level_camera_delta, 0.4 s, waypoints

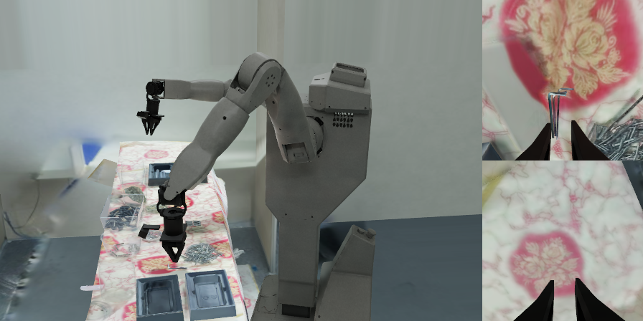R -433 739 2411, -15 97 -16, -93 -9 36, 18. L -200 830 1419, 0 100 4, 7 -4 100, 17. Base. Head 22 56. Camera 866, 0 34 94, 100 0 0

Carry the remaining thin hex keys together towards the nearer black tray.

R500499500500501499499 L500506496499499499501 B500500500 E500501
